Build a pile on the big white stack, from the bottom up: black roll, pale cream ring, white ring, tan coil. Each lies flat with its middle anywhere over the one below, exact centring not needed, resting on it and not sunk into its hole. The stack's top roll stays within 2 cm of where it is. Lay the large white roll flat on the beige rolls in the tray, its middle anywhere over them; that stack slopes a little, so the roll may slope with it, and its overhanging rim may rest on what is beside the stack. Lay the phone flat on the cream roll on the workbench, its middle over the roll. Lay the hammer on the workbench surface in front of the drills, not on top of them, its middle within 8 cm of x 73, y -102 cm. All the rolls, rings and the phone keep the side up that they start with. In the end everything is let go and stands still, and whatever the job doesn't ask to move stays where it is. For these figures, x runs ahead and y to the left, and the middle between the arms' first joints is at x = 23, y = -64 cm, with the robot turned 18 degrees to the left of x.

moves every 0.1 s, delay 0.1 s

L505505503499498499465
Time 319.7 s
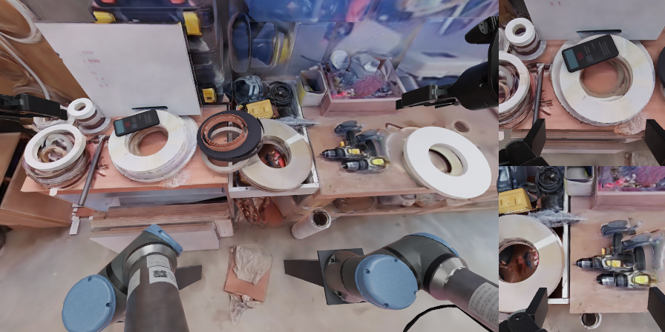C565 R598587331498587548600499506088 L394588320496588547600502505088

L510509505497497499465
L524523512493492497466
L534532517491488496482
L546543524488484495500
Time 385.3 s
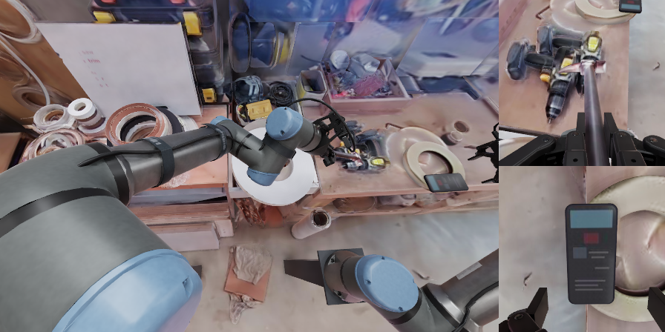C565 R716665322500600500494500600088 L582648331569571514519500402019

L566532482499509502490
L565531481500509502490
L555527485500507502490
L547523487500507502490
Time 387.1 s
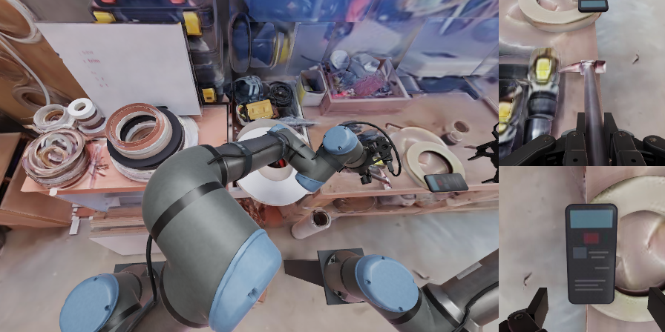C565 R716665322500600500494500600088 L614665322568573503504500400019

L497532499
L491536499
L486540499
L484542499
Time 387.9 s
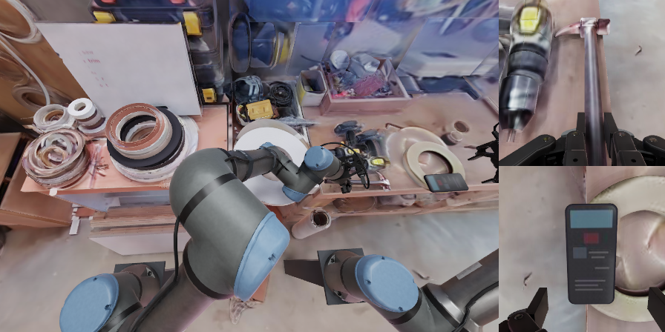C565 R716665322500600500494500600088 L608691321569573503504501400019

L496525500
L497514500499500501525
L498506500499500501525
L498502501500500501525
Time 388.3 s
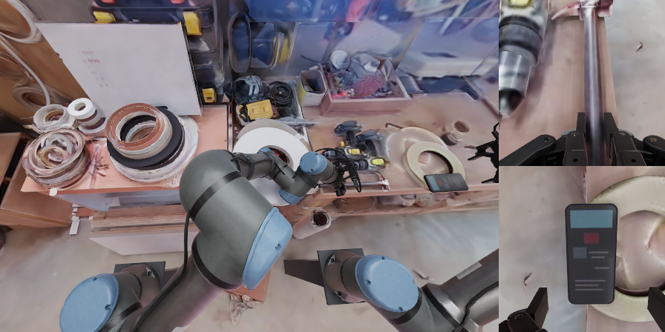C565 R716665322500600500494500600088 L607697321568573502504500400029

L499501501500500500516
hold
hold
L499502500
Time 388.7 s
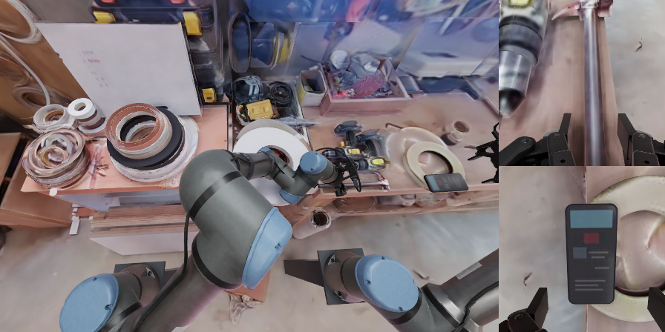C565 R716665322500600500494500600088 L607697321569573502503500400045

L499502500
L499502500
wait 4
L499494500
L499489500
L499472500
L499458501
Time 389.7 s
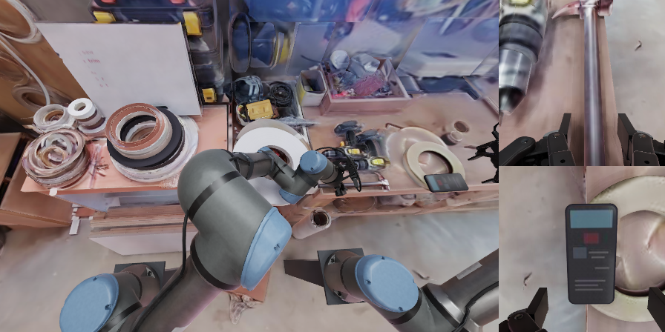C565 R716665322500600500494500600088 L607696321568573502504499400045

L491444501501500500540
L482440500501500500540
L478443500500500500540
L479450500500500499530
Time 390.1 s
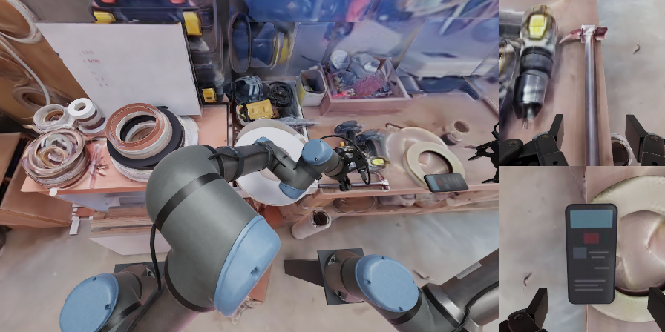C565 R716665322500600500494500600088 L601675321568574502504500400071

L486466500500500499517
L490476500501500499505
L496488500
L498493500
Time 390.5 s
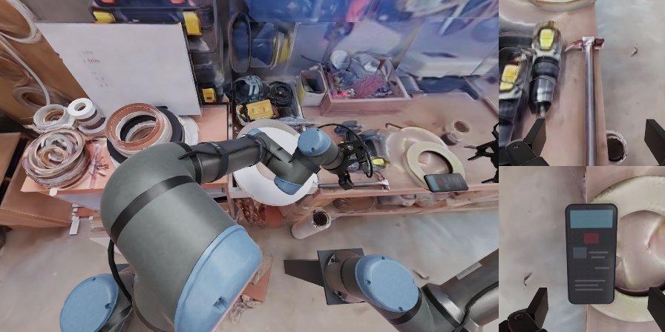C565 R716665322500600500494500600088 L597666321568573503504500400088

L501497500
L501497500
L501497500
L501497500
L501497500
L501497500
L500498499
hold
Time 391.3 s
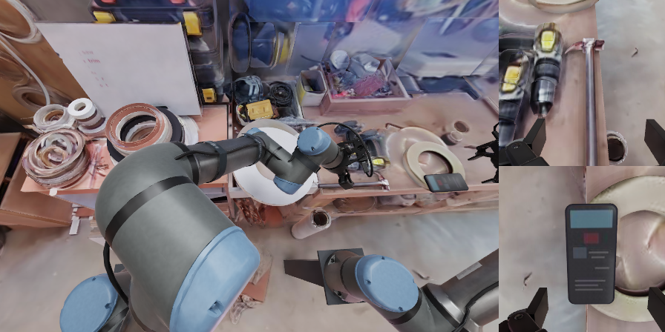C565 R716665322500600500494500600088 L597665321568573503504500400088

hold
hold
hold
hold
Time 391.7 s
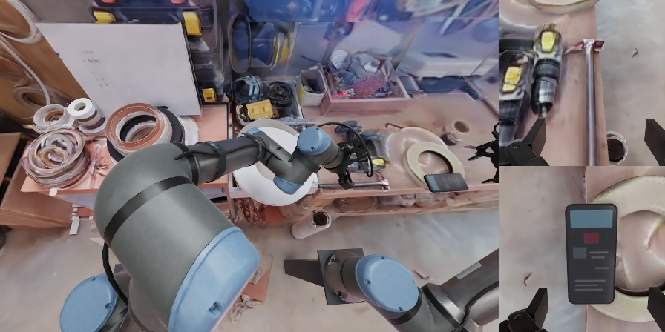C565 R716665322500600500494500600088 L597665321568573503504500400088

hold
hold
hold
hold
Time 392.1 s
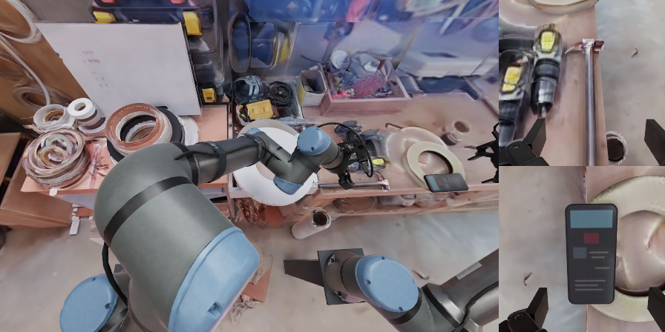C565 R716665322500600500494500600088 L597665321568573503504500400088

hold
hold
hold
hold
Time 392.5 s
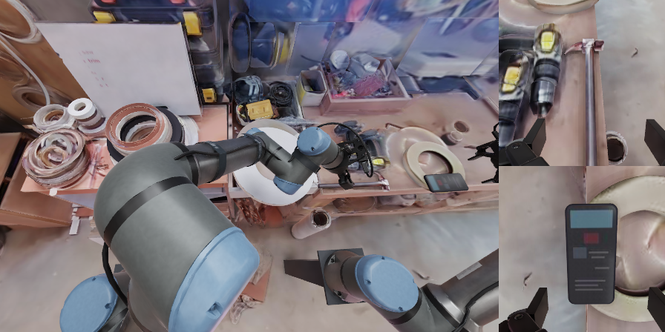C565 R716665322500600500494500600088 L597665321568573503504500400088

done
